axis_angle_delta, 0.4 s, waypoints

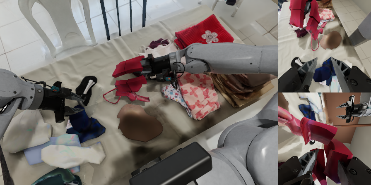R 422 -110 248, 44 84 -32, 17 27 95, 34. L 371 146 256, -11 -54 -84, -98 19 0, 39. Camera 103 31 824, 35 -18 -92, -45 -89 0

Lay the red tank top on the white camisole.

right position: 3.6 -11.5 0.2; rotation: -0.11 0.09 -0.99 19.4; gripper: 0.0
left position: -6.3 9.3 -3.9; rotation: 0.97 -0.09 0.23 5.8; gripper: 3.9
